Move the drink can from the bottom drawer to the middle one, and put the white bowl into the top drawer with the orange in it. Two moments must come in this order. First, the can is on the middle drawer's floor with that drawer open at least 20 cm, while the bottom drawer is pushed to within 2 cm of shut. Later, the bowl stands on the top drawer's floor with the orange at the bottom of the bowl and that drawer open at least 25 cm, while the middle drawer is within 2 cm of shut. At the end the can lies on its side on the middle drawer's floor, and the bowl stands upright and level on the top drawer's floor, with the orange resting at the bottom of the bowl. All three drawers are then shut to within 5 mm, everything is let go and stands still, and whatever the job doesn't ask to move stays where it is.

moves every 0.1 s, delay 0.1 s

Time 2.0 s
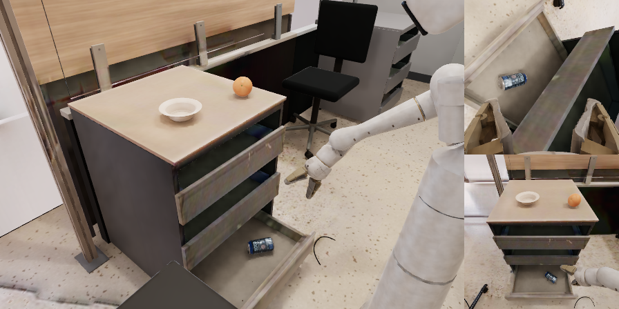C533 R565716500439575474574566516115e667597486

R489560500510478508500
R486553501519475507500
R485551502526472506500
R482547503528470506500
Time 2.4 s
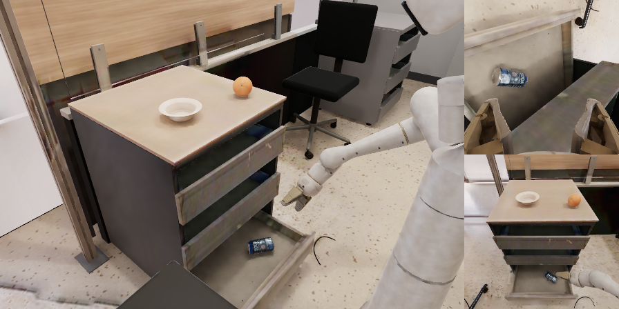C533 R560738502442577473553561560115e664619497

R482547504528470506500
R481547506529471506500
R481548505529471506500
R481547504529470506500
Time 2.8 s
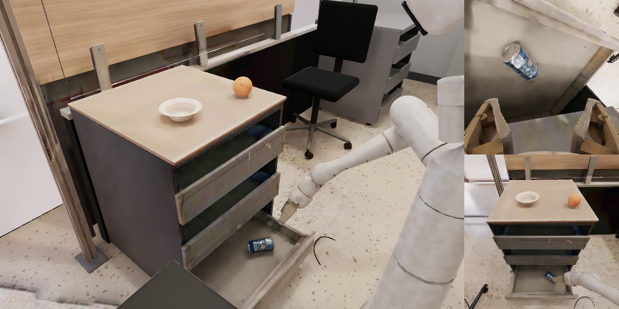C533 R553757505445582484513528595115e652629503

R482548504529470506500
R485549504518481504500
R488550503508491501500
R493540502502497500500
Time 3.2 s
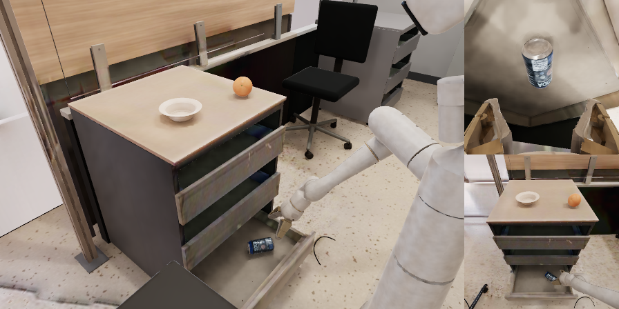C533 R547775508443582492484499599115e641640506

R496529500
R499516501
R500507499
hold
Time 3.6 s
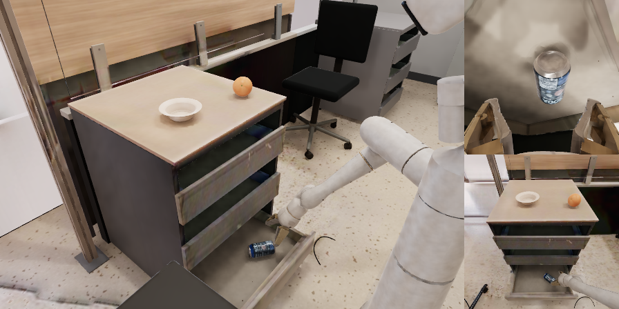C533 R545782508443582491483499598115e638648507

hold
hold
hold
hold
